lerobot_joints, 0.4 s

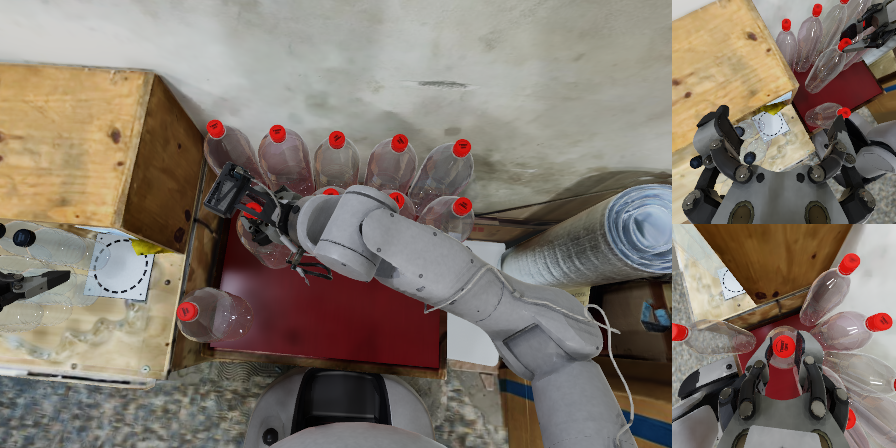R joints -25 -83 28 -94 -37 4 64, 416 189 350, 28 71 -65, 93 -37 0, 31. L joints 125 -36 -165 -118 -11 -32 -77, 320 442 466, 66 -39 -64, -50 -87 1, 121. Camera 227 38 974, 27 1 -96, 5 -100 0
{"right_j1.pos": -25.4, "right_j2.pos": -83.2, "right_j3.pos": 27.7, "right_j4.pos": -94.4, "right_j5.pos": -36.8, "right_j6.pos": 3.9, "right_j7.pos": 63.8, "right_grip.pos": 25, "left_j1.pos": 125.4, "left_j2.pos": -36.1, "left_j3.pos": -164.5, "left_j4.pos": -118.1, "left_j5.pos": -10.6, "left_j6.pos": -31.8, "left_j7.pos": -77.5, "left_grip.pos": 100}

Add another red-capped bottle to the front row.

{"right_j1.pos": -25.7, "right_j2.pos": -84.1, "right_j3.pos": 28.8, "right_j4.pos": -90.0, "right_j5.pos": -39.2, "right_j6.pos": 5.1, "right_j7.pos": 62.1, "right_grip.pos": 14, "left_j1.pos": 125.4, "left_j2.pos": -36.1, "left_j3.pos": -164.5, "left_j4.pos": -118.1, "left_j5.pos": -10.6, "left_j6.pos": -31.8, "left_j7.pos": -77.5, "left_grip.pos": 100}
